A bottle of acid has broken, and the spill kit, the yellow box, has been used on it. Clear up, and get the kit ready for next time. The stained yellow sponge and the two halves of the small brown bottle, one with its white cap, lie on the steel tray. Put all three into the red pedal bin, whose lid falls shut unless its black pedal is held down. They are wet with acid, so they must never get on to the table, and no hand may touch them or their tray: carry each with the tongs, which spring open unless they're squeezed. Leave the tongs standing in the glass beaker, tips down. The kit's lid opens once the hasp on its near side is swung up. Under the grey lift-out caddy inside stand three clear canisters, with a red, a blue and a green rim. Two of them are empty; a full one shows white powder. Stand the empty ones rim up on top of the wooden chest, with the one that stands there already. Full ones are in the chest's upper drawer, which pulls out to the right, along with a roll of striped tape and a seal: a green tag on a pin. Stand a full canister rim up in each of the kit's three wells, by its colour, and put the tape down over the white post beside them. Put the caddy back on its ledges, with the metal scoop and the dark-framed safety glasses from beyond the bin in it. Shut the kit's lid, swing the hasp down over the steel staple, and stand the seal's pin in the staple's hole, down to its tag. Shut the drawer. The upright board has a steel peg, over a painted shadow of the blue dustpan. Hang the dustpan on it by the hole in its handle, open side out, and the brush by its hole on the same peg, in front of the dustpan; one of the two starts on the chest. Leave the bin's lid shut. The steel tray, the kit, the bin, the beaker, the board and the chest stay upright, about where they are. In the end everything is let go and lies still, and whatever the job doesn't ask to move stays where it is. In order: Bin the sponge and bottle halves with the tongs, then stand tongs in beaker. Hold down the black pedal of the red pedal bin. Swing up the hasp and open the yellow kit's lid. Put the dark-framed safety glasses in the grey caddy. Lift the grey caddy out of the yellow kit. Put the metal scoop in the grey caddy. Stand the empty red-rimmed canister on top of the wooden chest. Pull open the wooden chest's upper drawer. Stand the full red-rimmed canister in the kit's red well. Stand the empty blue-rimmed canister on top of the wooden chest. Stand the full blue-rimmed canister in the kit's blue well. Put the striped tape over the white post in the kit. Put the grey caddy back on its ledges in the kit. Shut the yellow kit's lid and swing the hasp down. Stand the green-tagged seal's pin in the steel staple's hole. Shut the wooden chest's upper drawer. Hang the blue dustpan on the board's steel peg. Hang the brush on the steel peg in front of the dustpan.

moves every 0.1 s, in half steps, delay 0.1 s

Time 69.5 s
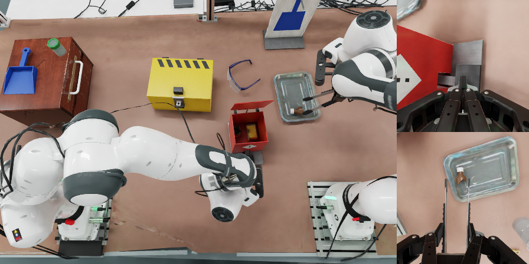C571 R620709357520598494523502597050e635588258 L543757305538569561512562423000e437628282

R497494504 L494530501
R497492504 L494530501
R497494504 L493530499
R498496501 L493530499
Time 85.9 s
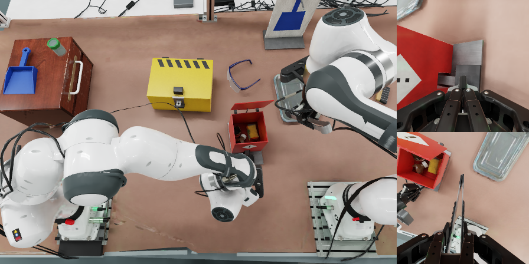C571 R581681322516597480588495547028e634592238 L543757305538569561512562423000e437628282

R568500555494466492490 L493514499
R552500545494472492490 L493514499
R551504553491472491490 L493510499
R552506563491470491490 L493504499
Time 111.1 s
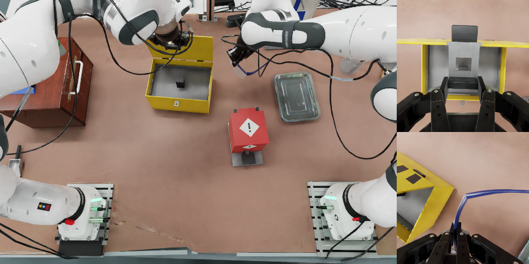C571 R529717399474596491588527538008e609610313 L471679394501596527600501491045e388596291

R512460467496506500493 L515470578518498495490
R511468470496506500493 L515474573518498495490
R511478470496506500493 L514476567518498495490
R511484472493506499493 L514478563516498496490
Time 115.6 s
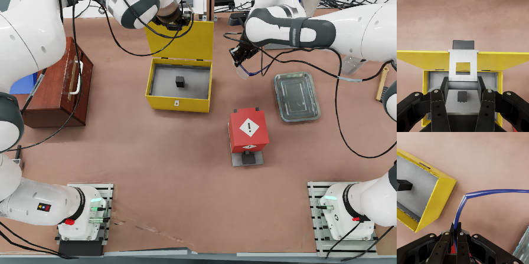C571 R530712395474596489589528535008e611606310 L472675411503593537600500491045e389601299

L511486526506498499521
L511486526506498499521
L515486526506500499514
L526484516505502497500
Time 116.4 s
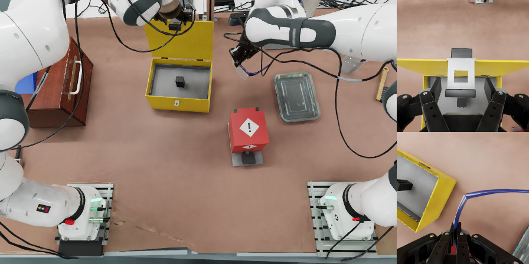C571 R530712395474596489589528535008e611606310 L474673414502592539600501491066e391602301

hold
hold
hold
hold
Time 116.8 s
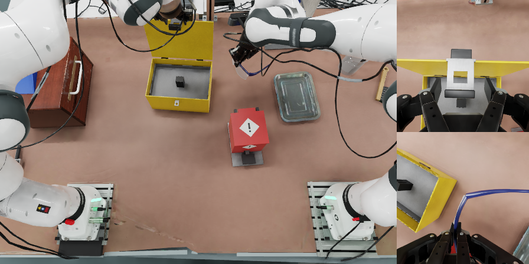C571 R530712395474596489589528535008e611606310 L474673414502592539600501492066e391602300

L498500474
L494500449
L491504420
L482508393
L474506381
L472518373497500499500
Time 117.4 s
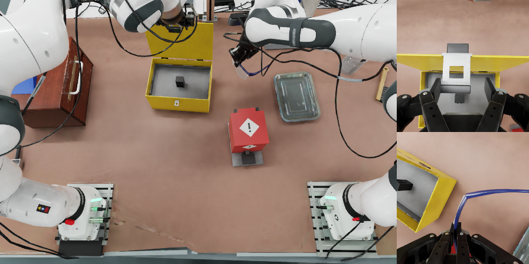C571 R530712395474596489589528535008e611606310 L475675407502592540600502492066e390599295

L470530374495500498500
L470540378495502498500
L474532408
L472540413
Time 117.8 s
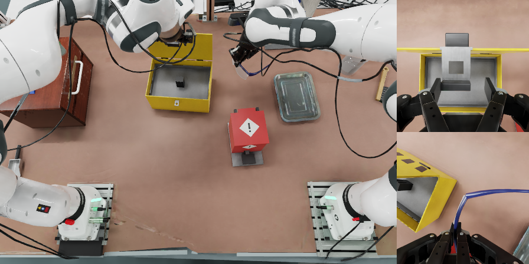C571 R530712395474596489589528535008e611606310 L473679393502592538599502490066e388595286

L472548413494500496500
L471558407494500496500
L473544424
L472548427
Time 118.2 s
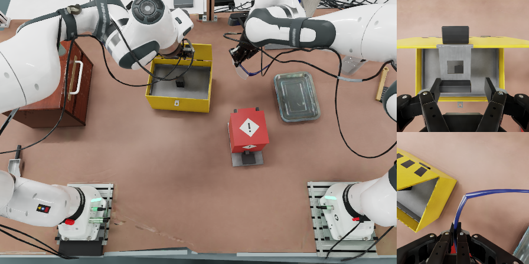C571 R530712395474596489589528535008e611606310 L472687384503593536599501489066e387593281

L471556429497498499500
L471552434
L471558438
L473556446
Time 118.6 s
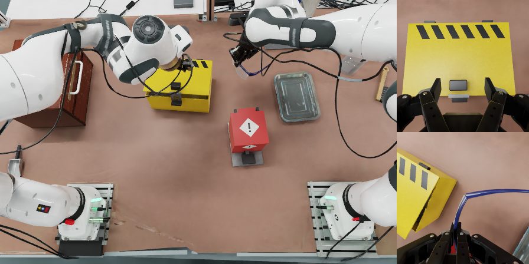C571 R530712395474596489589528535008e611606310 L472694378503594535599501489066e387592279

L474540457
L475536463
L476532470
L478526475
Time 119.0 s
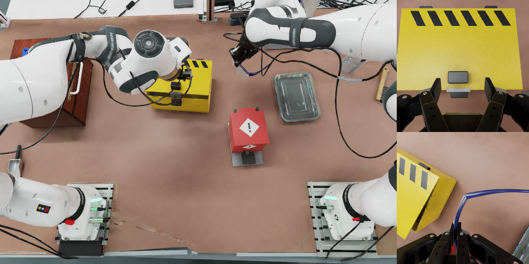C571 R530712395474596489589528535008e611606310 L471702373504594534599500489066e387592279

L481524476
L483524480
L484522481
L486524480
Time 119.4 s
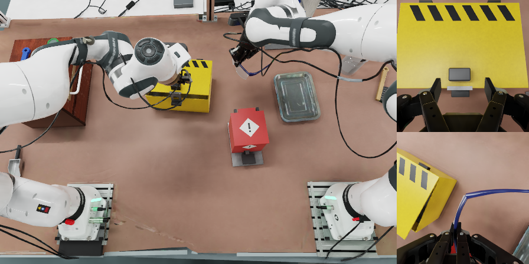C571 R530712395474596489589528535008e611606310 L470705372503594535599500489066e387592279

L487524482
L487522484
L490522485
L490522485
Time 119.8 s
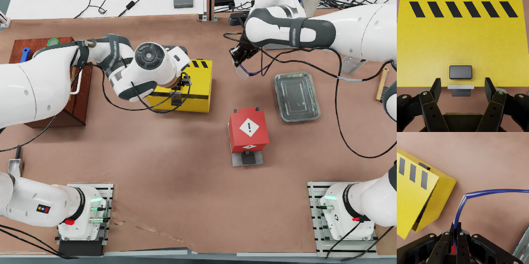C571 R530712395474596489589528535008e611606310 L469707371503594535599501490066e387592279

L491520487
L491516487
L490512489
L490510489
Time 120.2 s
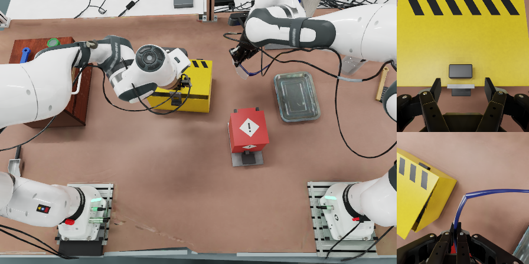C571 R530712395474596489589528535008e611606310 L469708370503594535599501489066e387592280

L490510489
L490510489
L491508491
L492504493
L494498496
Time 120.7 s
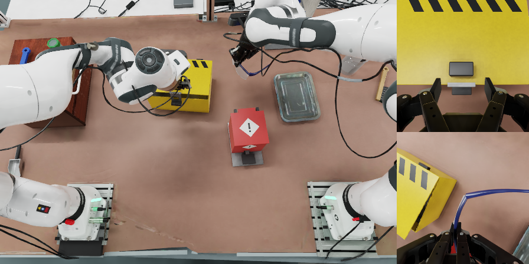C571 R530712395474596489589528535008e611606310 L469710369503594535599500489066e387592280

L495496498
L496494500
L496494500
L496494500
L496494500
L496494500
L497494499
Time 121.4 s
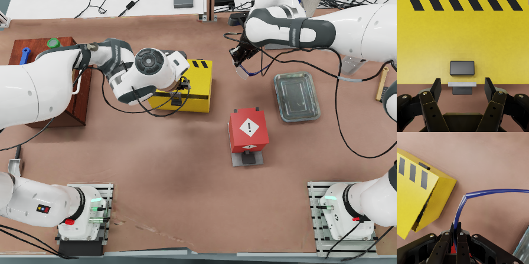C571 R530712395474596489589528535008e611606310 L468710369503594535599500490066e387592279

L497496499
hold
hold
hold
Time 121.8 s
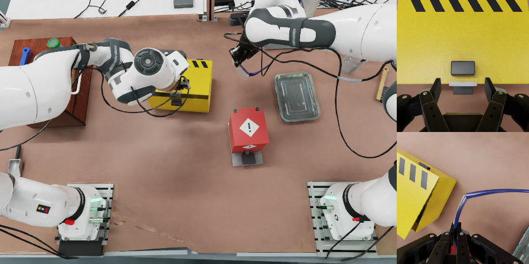C571 R530712395474596489589528535008e611606310 L468709369503593535599501490066e387592278

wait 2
L498506474504500500500
L496510448513500498500
L494518427519500497500
L492522417523500497500
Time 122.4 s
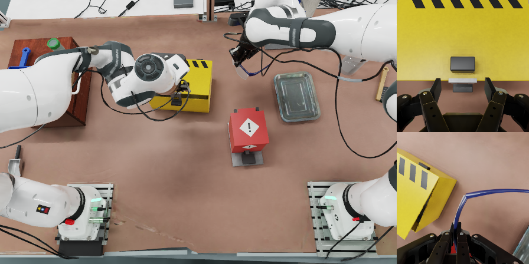C571 R530712395474596489589528535008e611606310 L468712365503592539599501490066e386591276

L490514436517500498500
L490518454514500497500
L493522472513500498500
L496522484510500497500
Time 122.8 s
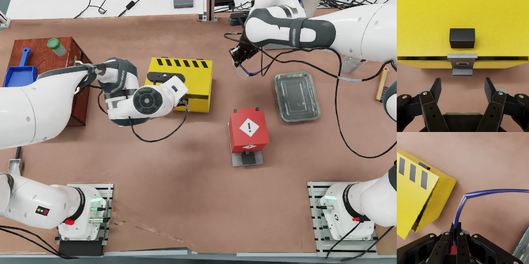C571 R530712395474596489589528535008e611606310 L466715356504588548599501490066e386590271

L503526487507500496500
L506526495505502497500
L510526497
L513528498501502497500
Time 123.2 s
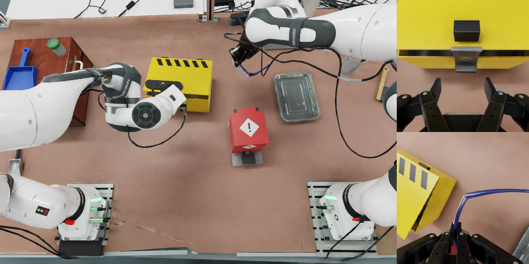C571 R530712395474596489589528535008e611606310 L465717354504585552600502490066e386590271

L515532499
L515532499498502496500
L518532500
L518532500498500496500
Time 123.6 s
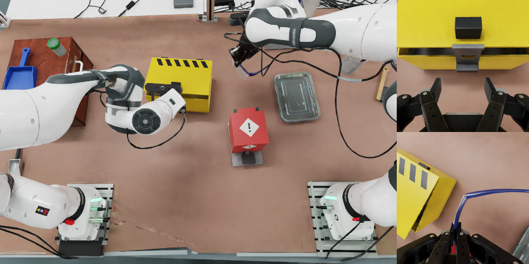C571 R530712395474596489589528535008e611606310 L465720354504584554599502490066e386591272

L517528503
L517522503
L518518504
L518514504
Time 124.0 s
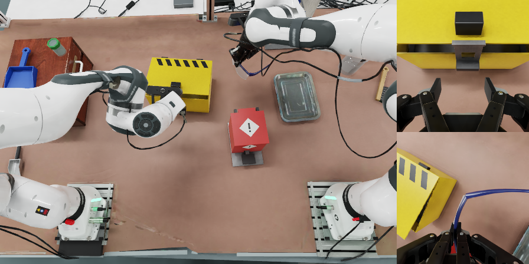C571 R530712395474596489589528535008e611606310 L464721353504584555600502490066e386591273

L518514504
L518514504
L519512506
L517508507
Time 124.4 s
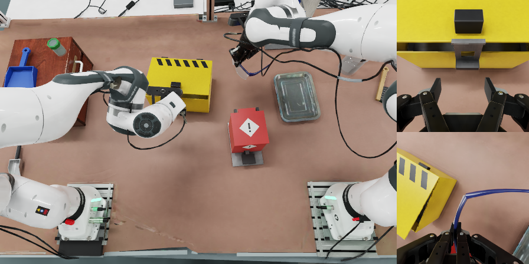C571 R530712395474596489589528535008e611606310 L465722353504584554600501490066e387591274

L513504507
L507502505
hold
hold
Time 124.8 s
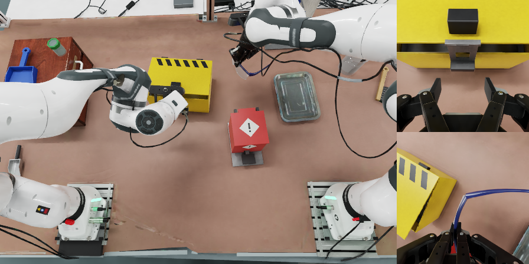C571 R530712395474596489589528535008e611606310 L467724354505585553600500490066e387592277

L499496498
L497496499
L497496499
L496496500
L496496500
L496496500
L496496500
L496496500
L496496500
L496496500
L496496500
L496496500
L496496500
L497508508504500500500
L497520517506500499500
L498532523506500499500
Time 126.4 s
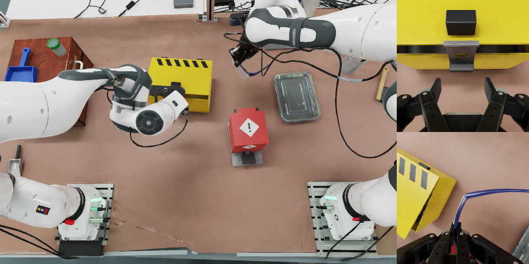C571 R530712395474596489589528535008e611606309 L467723355506584554599501489066e388592278

L501546524504498500500
L507554523502498499500
L512558523502496499500
L518552522
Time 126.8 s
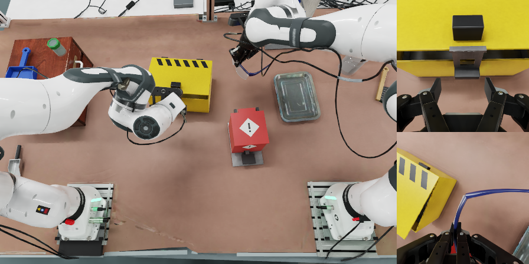C571 R530712395474596489589528535008e611606309 L465726358507580560599501488066e388593281

L520548521500496500500
L521542519
L520538517
L519532511
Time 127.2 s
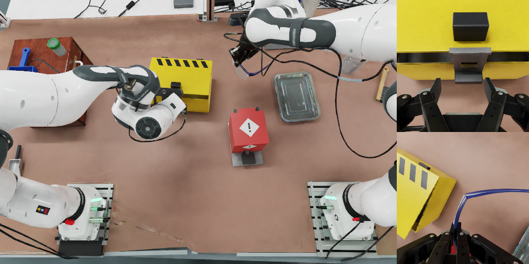C571 R530712395474596489589528535008e611606309 L465729360506579560599501489066e389594285

L517528507
L518524504
L515522504
L515522504
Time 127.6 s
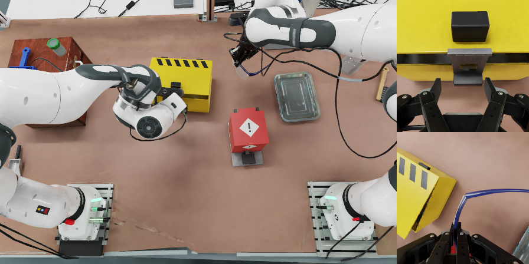C571 R530712395474596489589528535008e611606309 L465730361506580560599500489066e390595287

L515522504
L515522504500498500460
L513518503500500500460
L507512501500500500460
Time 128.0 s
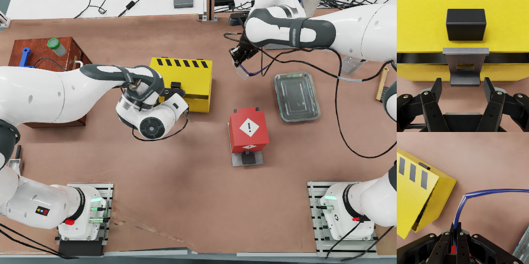C571 R530712395474596489589528535008e611606309 L467732361506579560599501490056e391596288

L501504502500500500460
L498504501497500499460
L498504501497500499460
L498504501497500499460
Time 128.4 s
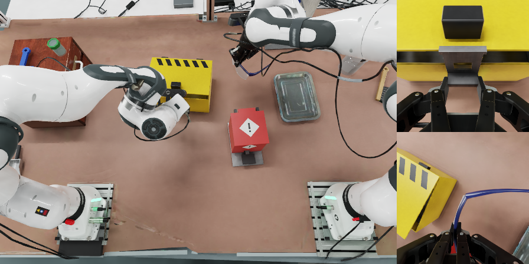C571 R530712395474596489589528535008e611606309 L467733361506579561599501490045e391597290

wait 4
L500486500491500500490
L499470498483500502490
L499452498474500502490
L497434499471502501490
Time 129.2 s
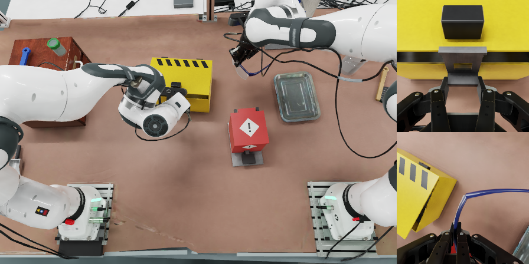C571 R530712395474596489589528535008e611606309 L468733361504582556600502491045e391596289

L496422504477504498490
L496414511483504497490
L497412513487504497490
L496414513490504498490
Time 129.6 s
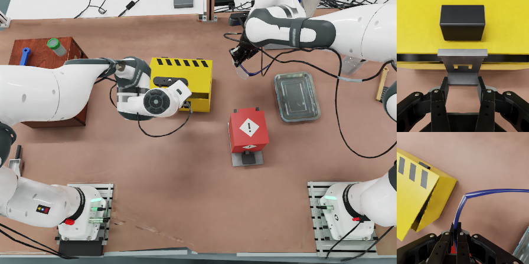C571 R530712395474596489589528535008e611606309 L468729360502591542600502492045e389595287

L498402519484504499490
L497390521477504498490
L498378532471504501490
L499370538470504499490
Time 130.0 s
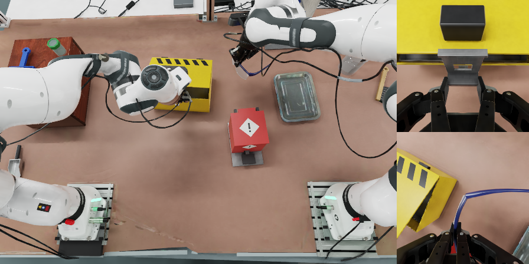C571 R530712395474596489589528535008e611606309 L468718361501597526600501491045e388593282

L501372547475504499490
L500378549479504499490
L501386560490504498490
L503394563498504496490
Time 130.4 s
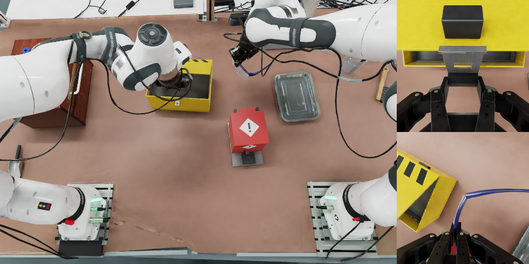C571 R530712395474596489589528535008e611606309 L468702367499599515600502491045e387593282

L503406568504504496490
L503412572509504495490
L504416579512504494490
L506418587515504495490
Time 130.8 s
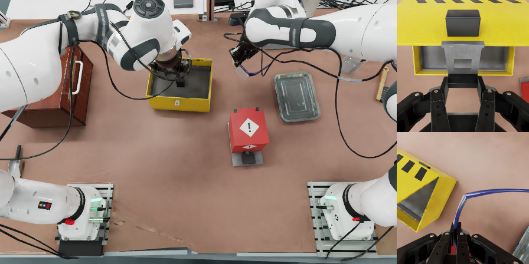C571 R530712395474596489589528535008e611606309 L469691376500598517600501491045e387593284

L506422596516504496490
L506426600516504496490
L505446576513504498490
L506452578513504498490
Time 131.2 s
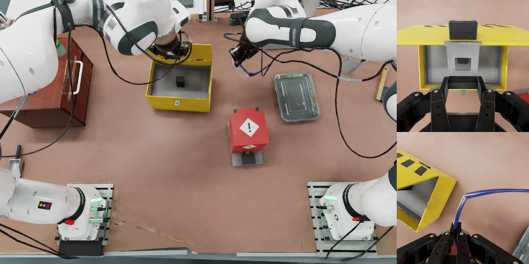C571 R530712395474596489589528535008e611606309 L470683386501597524600501491045e387594287

L507456584514504497490
L508458590516504496490
L508464590516502496490
L506474569512502496490
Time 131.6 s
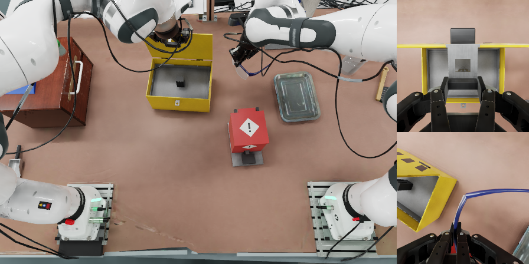C571 R530712395474596489589528535008e611606309 L471677398502595530600501490045e387597292

L505480563510502497490
L504486556510502497490
L504490547510502497490
L503492546510502497490
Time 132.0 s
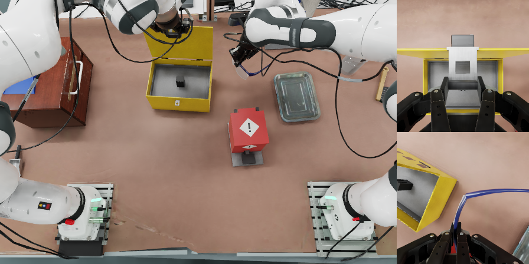C571 R530712395474596489589528535008e611606309 L472675404502594533600501490045e388598295

L503494541508502498490
L503494537508502498490
L502496535508502498490
L503496532508502498490
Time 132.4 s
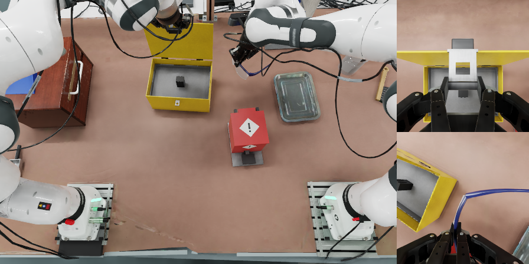C571 R530712395474596489589528535008e611606309 L472674409503593536600501490045e389600298

L503496528505502497490
L502498526
L502498526505502497490
L502498521
